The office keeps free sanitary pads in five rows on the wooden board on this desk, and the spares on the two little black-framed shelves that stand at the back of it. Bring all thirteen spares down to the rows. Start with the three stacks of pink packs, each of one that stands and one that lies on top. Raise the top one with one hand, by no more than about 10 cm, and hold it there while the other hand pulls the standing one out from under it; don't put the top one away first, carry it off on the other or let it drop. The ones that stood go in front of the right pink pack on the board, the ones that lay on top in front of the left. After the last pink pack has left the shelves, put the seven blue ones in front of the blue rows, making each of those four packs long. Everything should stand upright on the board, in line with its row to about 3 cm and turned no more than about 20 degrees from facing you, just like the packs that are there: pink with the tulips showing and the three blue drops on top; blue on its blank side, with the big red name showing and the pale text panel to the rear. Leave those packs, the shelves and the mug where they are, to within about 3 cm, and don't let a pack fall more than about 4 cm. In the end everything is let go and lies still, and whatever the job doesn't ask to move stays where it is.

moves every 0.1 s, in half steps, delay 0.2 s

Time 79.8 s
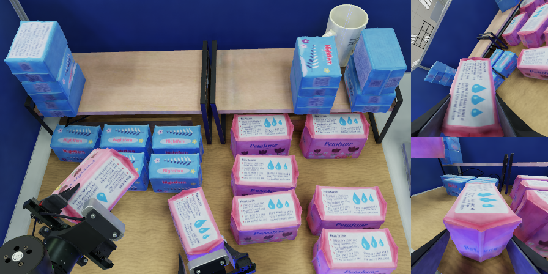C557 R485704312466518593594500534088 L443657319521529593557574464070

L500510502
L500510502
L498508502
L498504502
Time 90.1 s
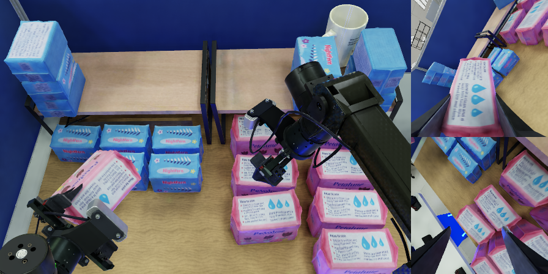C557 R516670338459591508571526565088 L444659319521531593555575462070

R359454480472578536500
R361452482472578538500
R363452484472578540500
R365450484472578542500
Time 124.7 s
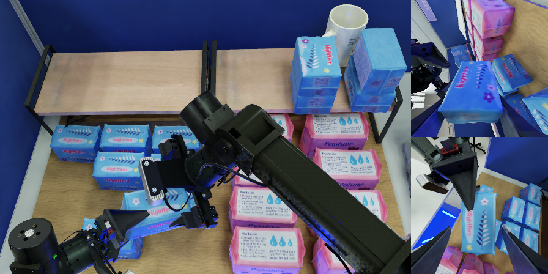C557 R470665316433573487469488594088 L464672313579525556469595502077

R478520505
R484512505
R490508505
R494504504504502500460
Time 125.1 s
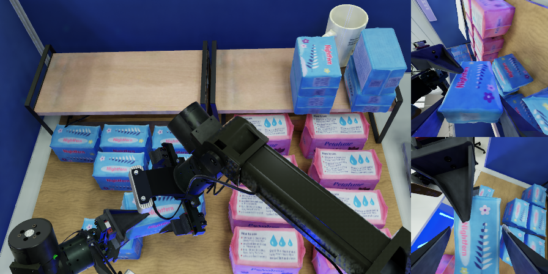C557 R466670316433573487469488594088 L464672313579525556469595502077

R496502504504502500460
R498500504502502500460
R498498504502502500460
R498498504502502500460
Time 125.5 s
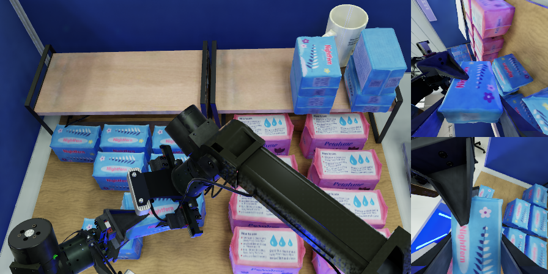C557 R465671316433573487469488594060 L463672313579525556469595502077

R498496504502502500460
R498498506502502500460
R498498506
R498498504
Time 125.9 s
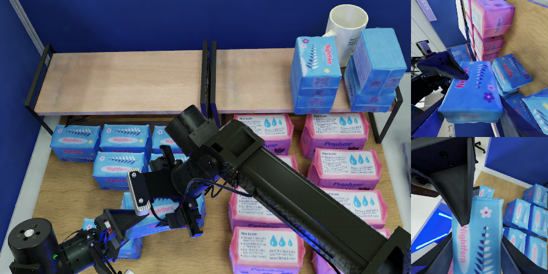C557 R465671316433573487469488594059 L463672313579525556469595502077

R498500504
R498500504
R498500504
R498500504
R498500504
R498500504
hold
L502500498500500500514
L502500496500502500513
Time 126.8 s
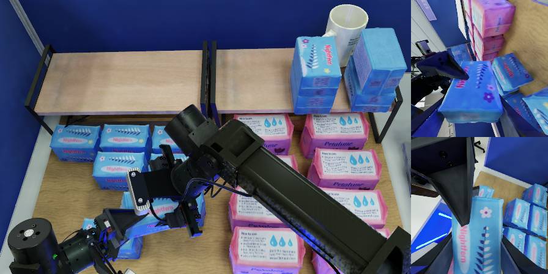C557 R465671316433574488469488594058 L463672314579525556469595502077

L483494483500502498510
R504498492 L460492474
R517520475491508486490 L448488463
R530544460484524473490 L443488457
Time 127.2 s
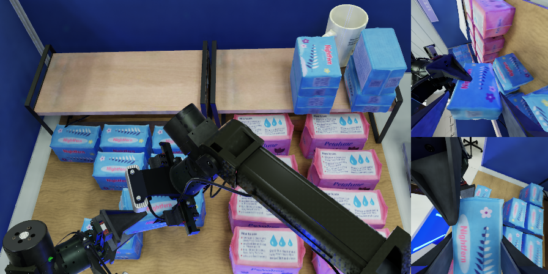C557 R464671317433574490471486595058 L461670312579524556469595503088

R538562462486534465490 L458490464488500495500
R534560472490536469490 L474498471477498489500
R530566492499538474490 L485506483450488471500
R526576503505538476490 L489506489429480454500
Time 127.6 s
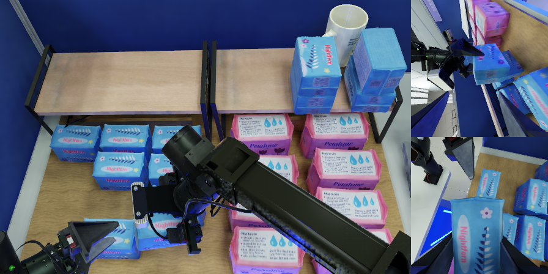C557 R469680312444582492481497598058 L452666306579523557470595503088

R504564506505526484490 L492504492408472439500
R488544507506516492490 L494502494400468434500
R476538503502506498490 L496502494396466432500
R476544499 L496504496394466430500
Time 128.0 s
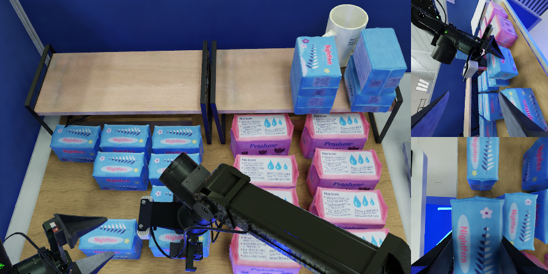C557 R473695312459591505504497600058 L450666304579525556501591458088

R484538497 L496504496394466430500
R490526499 L494502496396466430500
R496516498 L496500494396466430500
R498516496 L496500494396466430500
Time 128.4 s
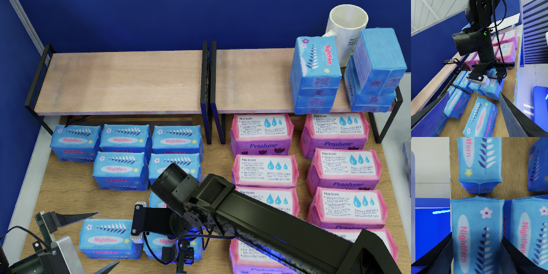C557 R469702313460591506506496600058 L449666304579526556544540419088

R500510496500500500516 L496500496396466430500
R502504494500500500516 L496500496396466430500
R502502494500498500513 L496498496396468430500
R502500494 L496498494396468430500
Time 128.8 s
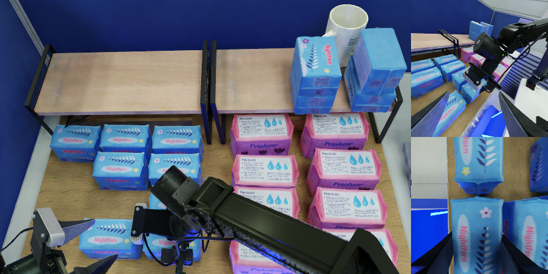C557 R468704313459591506506496600065 L447666304579527555562465429088

R502498494 L498500494396466430500
R502498494 L498500494396466430500
R502498496 L498498496396466430500
R504498496 L498498496396466430500
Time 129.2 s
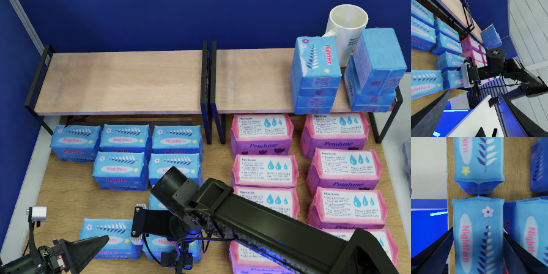C557 R468705313459591506506496600072 L447666303580528554543411482088

R504498498 L496498496396466430500
L496498496396466430500
L496498496398468430500
L496498496398468430500
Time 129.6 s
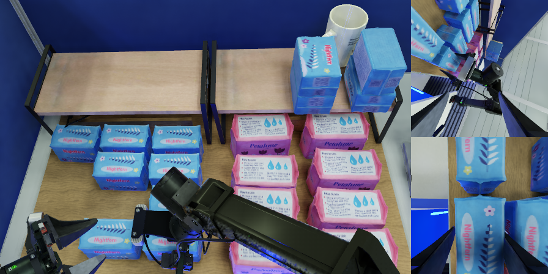C557 R468705312459591506506496600072 L446666302580527553505408539088

L498498496396466430500
L498498496396466430500
L496498496396466430500
L498498496394466428500
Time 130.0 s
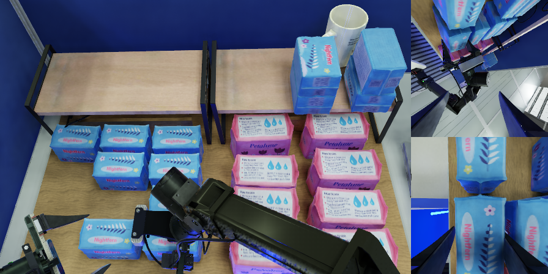C557 R469705312459591506505496600072 L446666301581526553461455581088

L498498494394466428500
L498500496394466428500
L498500494396466430500
L498500496398468430500
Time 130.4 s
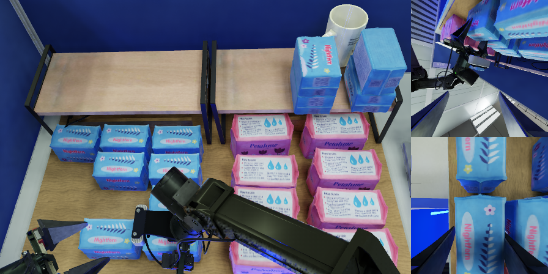C557 R469705312459591506505496600072 L446664301580525554440537571088

L498500496412472441500
L498500496429476450500
L500502496456486470500
L500502496477494485500
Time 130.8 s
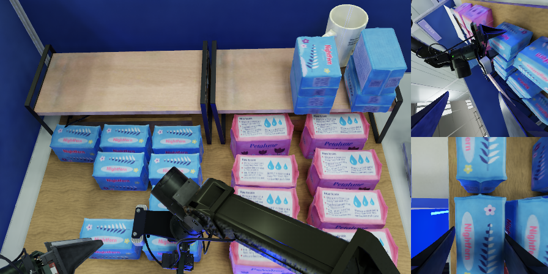C557 R469705312459591506505496600072 L446663301580524555456586526088

L500502496490498493500
L502504496494498496500
L502502496
L500502498494498496500
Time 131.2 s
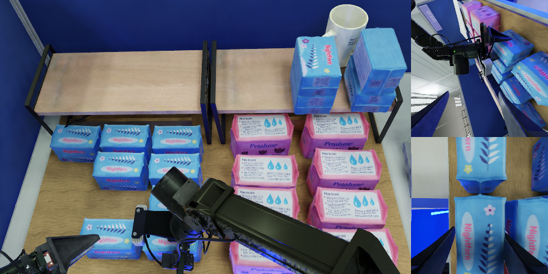C557 R469705312459591506505496600072 L445663301580524555462591514088

L500504498494498496500
hold
hold
hold
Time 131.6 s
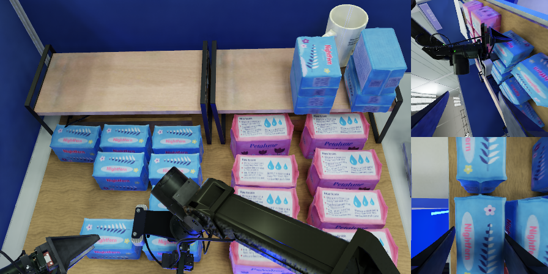C557 R469705312459591506505496600072 L445663300579524556463592512088

hold
R512474497
R524448497
R534426498500502500516
R540422498500502500516
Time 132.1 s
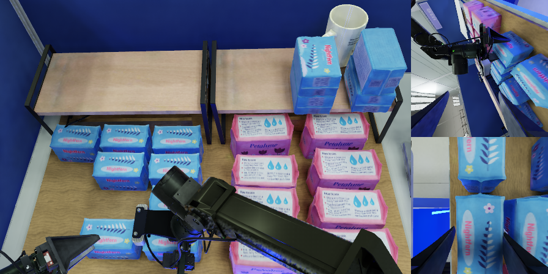C557 R470702312459591506505496600072 L445663300579524556464592511088

R551436517504514502509
R558446537510524505500
R574456568519544513500
R585456589525556521500
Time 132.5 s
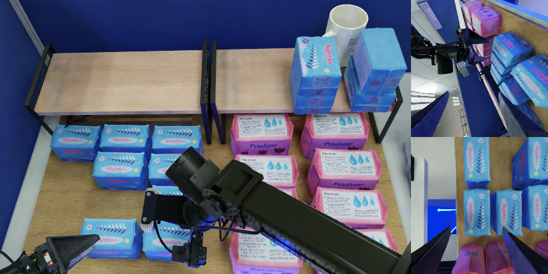C557 R477686314457590510510494599088 L445663300579524556464592511088

R592452601532564526500
R592450603536566528500
R594452601536566532500
R596450599538566534500
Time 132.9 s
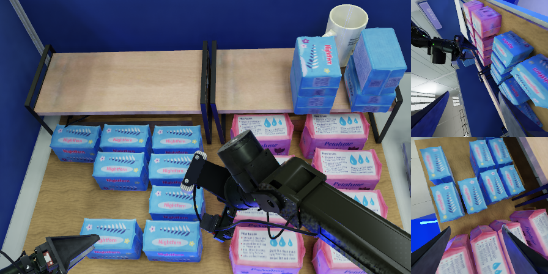C557 R495678329454580539544482588088 L445663300579524556464592511088

R602448596538566534500
R606446594540566536500
R611448588542564538500
R615446582542564538500
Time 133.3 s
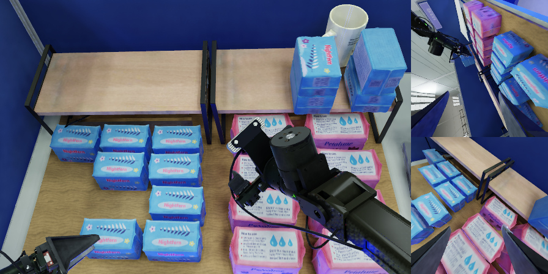C557 R514669347464559572578477558088 L445663300579524556464592511088

R616444573544562538500
R616444567544560540500
R599454552538550534500
R583466541532540528500
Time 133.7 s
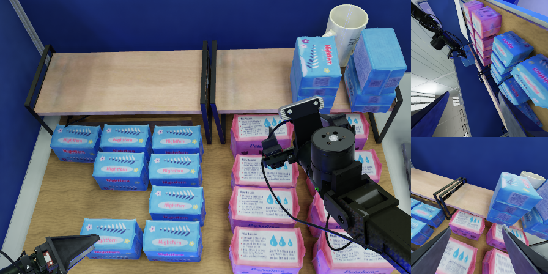C557 R536660362487531594597487518088 L445663300579524556464592511088

R545482521519522517500
R521494509508512508500
R506500502502506504500
R506504502
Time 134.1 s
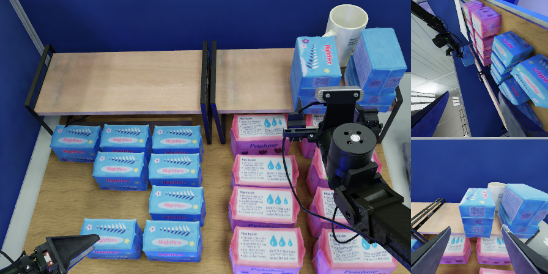C557 R549654368503515599600499497088 L445663300579524556464592511088

R504504502
R504504502
R504502502
hold
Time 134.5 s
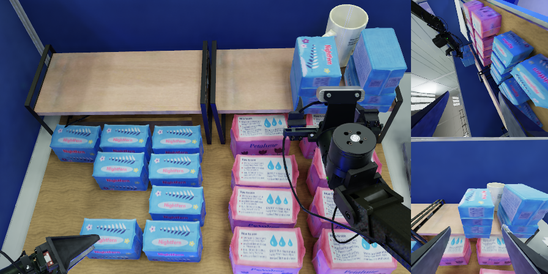C557 R549654368504514599600500496088 L445663300579524556464592511088

hold
hold
R499502520504502498500 L505494510511514511500
R498500540508502496500 L509490520521526523500
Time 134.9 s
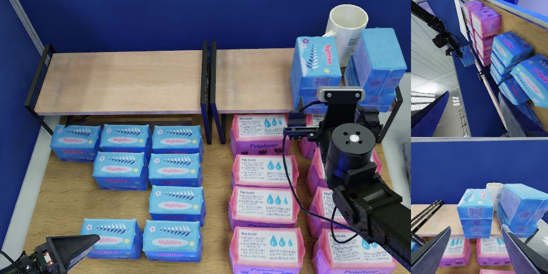C557 R549654368505514599600501495088 L445663300579525556463592511088

R499498552506502496500 L516484533540542540500
R501492554506500498500 L522482543551552549500
R501494548 L527484553559558555500
R498498542 L529486556563560558500
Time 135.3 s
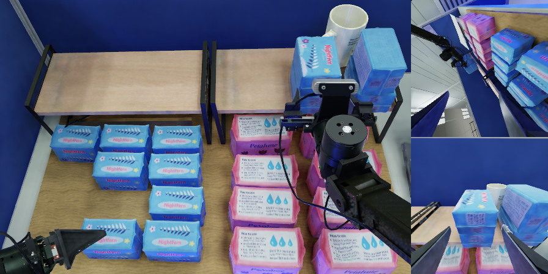C557 R549656375507512599600500493088 L447662303584529546456586527088

R498496532 L533488560565562558500
R497496526 L536488562567562556500
R497498518 L536490564567564556500
R499500512 L536490564567564556500
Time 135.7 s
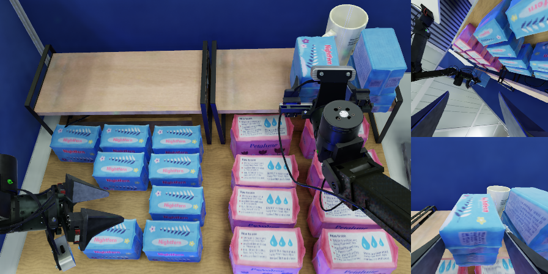C557 R550656383507510599600500493088 L453658314585547525451550571088

R498500506498498498460 L535492560565562554500
R498498502500498498460 L533494560563560554500
R498498500500498498460 L527494551553550545500
R498498500500498498460 L520496541542540536500
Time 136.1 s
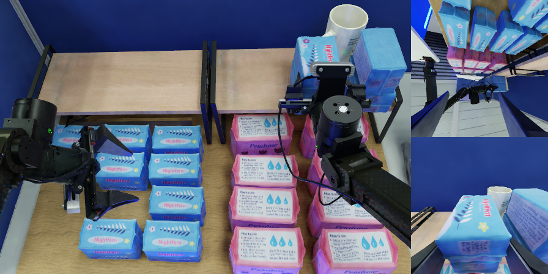C557 R550656386507510599600500493077 L461656327573567516478501597088

R498478494500498498460 L507498522523524521500
R497458488500500498460 L500498508513510509500
R498458472500500500460 L498498500506504504500
R498462458 L498496502
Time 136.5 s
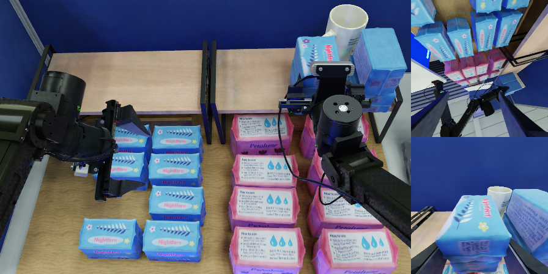C557 R550655385507511599600499493072 L465656335561578516507474596088

R495480442502498498490 L498494502
R492492434502496494490 L500494502
R469494444507484478490 L500496502
R449488455512474461490 L500496502
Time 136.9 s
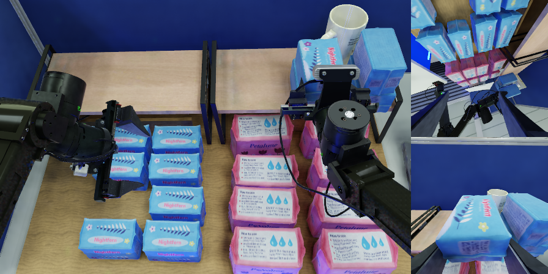C557 R548651377505512599600498495072 L465656335560578517508474596088

R420488461519458441490
R404488461526446428490
R396492460531440420490
R393496458535440420490
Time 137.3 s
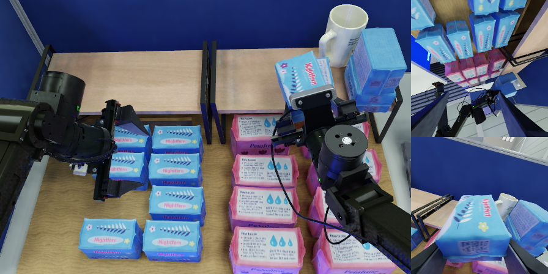C557 R537653367488508599594470514072 L465656335560578517508472596088

R393500456539440420490
R393508456542440421490
R395518454546440423490
R395520452548438425490
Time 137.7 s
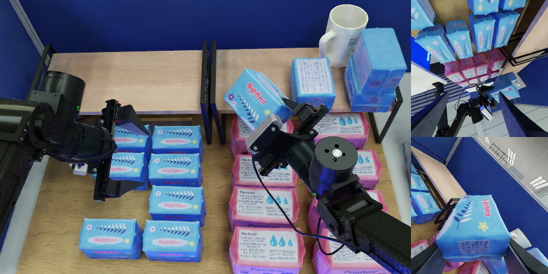C557 R517655359452505588557426535072 L465656335560578518508472596088

R399526448550436427490
R401530446552436429490
R405536443554436433490
R408540441554436437490
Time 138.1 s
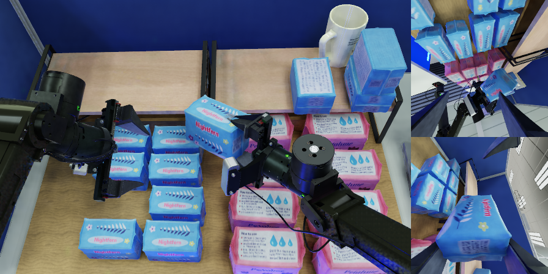C557 R498661349424513564502403522072 L465656335560578518508472596088

R429536450547446451490
R445530457538454462490
R471514476523474479490
R487502487510488491490
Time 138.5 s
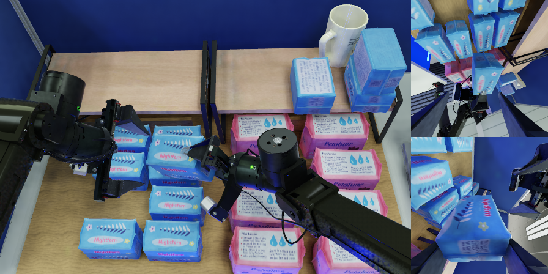C557 R483669340412528538465407486072 L465656335560578518508472596088

R498498494
R498496496
R498496496
R498496496
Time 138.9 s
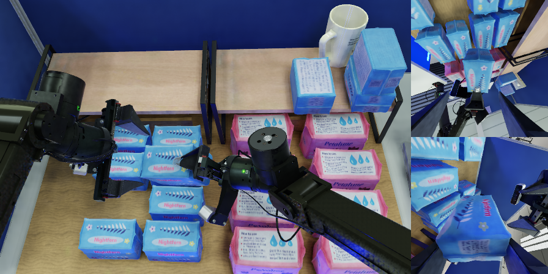C557 R481671338411531534460411477072 L465656335560578518508472596088

R498496496
R498496498
R498496498
hold
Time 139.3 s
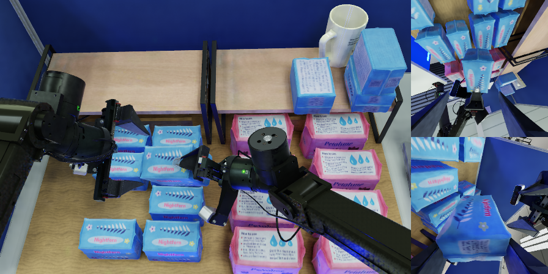C557 R481671338411531533460411477072 L465656335560578518508472596088

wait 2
L515516509500502500500
L527534518500506500500
L533546518
L531546516
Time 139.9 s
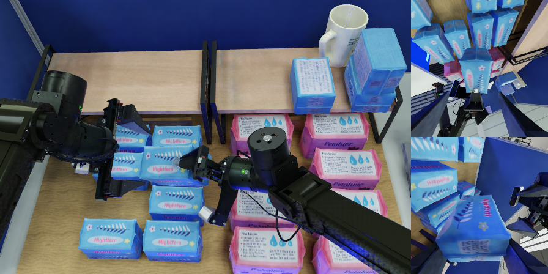C557 R480671338411531533461411477072 L465656335560578518509471595088

L529540514
L529542512
L525538511
L521530509
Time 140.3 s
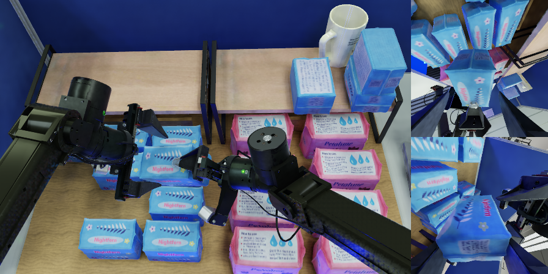C557 R480671338411531533461411477072 L472664338560578516512471595088

L512522507
L508518504
L502512502496498500460
L500510500496500500460
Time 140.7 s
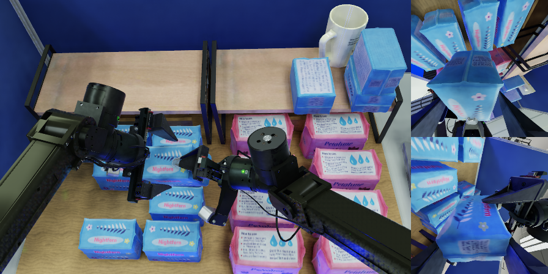C557 R480671338411531533461411477072 L476668340561578517512471595088

L500508500496500500460
L500506502498498498460
L500506502498498498460
L500506502498498500460
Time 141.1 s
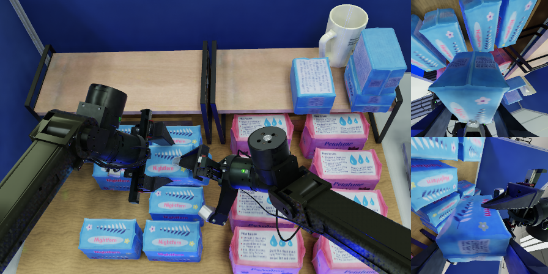C557 R481671338411531533460411477072 L476669339560578516512471595059

L500504502498500500460
R498498498500498502517 L500502504
R498498498502498502517
R498498496502498502514
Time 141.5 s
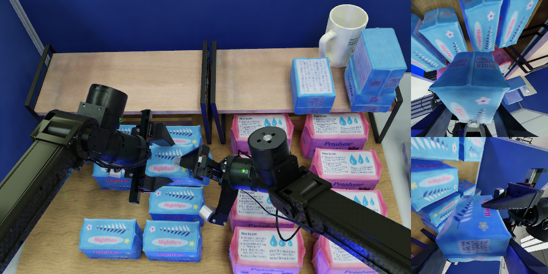C557 R481671338411532533460411478073 L476670339561578515512472595058

hold
hold
hold
hold
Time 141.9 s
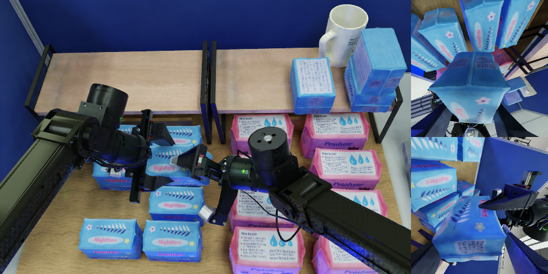C557 R480671338410530533461411476088 L476670340561578515512473595058

R527492490
R555484481
R579472477 L476504497496496508490
R589472477498502498500 L450508495493492516490
R596474498480520509500 L411512489484488529490
R597484520463536520500 L391510484478486535490
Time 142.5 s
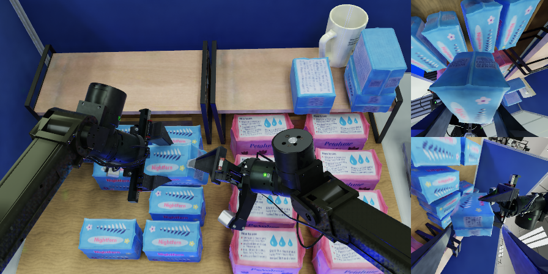C557 R491665333410529532463411475088 L473670340558580515510474596058

R607482546446554537500 L372516477474486542490
R614474562439566550500 L368522473472486544490
R620472569435574556500 L394534476476490535490
R620476569435576560500 L421546479480494527490
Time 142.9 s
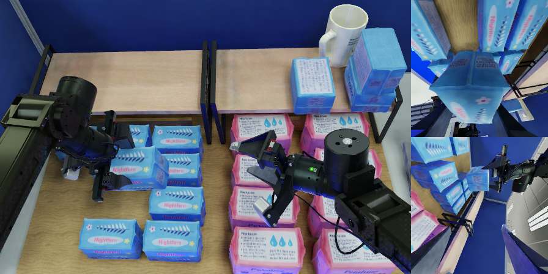C557 R509659336415523547476403504088 L452672339536593510504488599058

R622482567440576566500 L461570486487498513490
R626486567442576567500 L487592491492502504490
R630490563446576571500 L500592498
R632490559450576573500 L502582504
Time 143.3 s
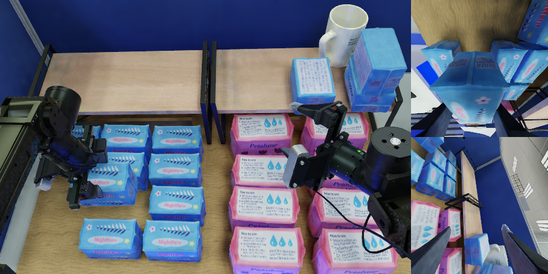C557 R530652348436517575523411540088 L439683336522598500500500600058

R633494554454576577500 L502564504
R633498550456576579500 L502554502
R633508546458576579500 L502540500
R631514541462574576500 L502532498
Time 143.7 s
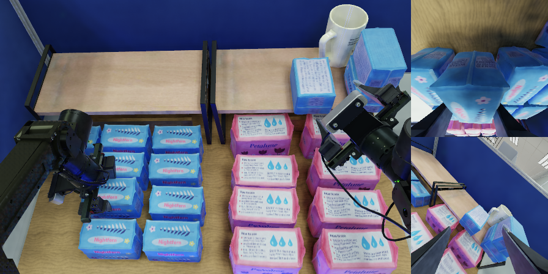C557 R550647358463518591570441540088 L439697336522598500501500600058

R612518530470564564500 L500520498
R591518523477554553500 L500514496
R555518513486534531500 L502508496500500500516
R530516504493518512500 L502504494498500500516
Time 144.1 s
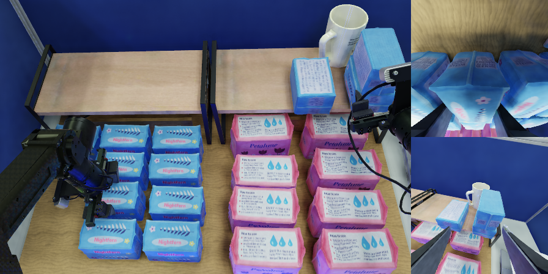C557 R574645367495529595599491508088 L439703336522598501501499600058

R518512501494510502500 L500502494498500500513
R514510501496508500500 L500500492
R514510501496508498500 L500500494
R516508503498508498500 L502502492
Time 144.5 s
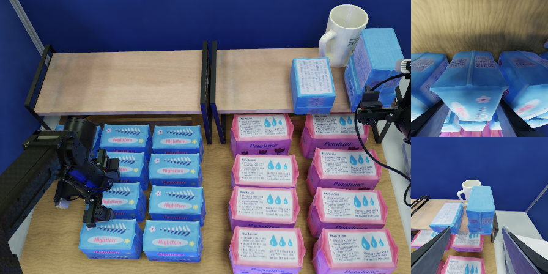C557 R578646368500533594600501499088 L439704337522598502501498600073

R512508501498506500500 L500502494
R506504502 L500500496
R504502500
hold
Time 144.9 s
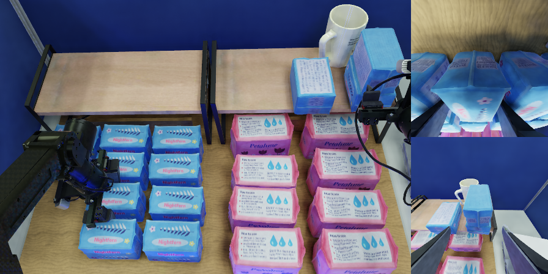C557 R579647368503534594600500497088 L439704336522598501501499600073

hold
hold
R501508520500502498500 L498492500
R500518540502504496500 L498484498
R501520552504502496500 L496474498
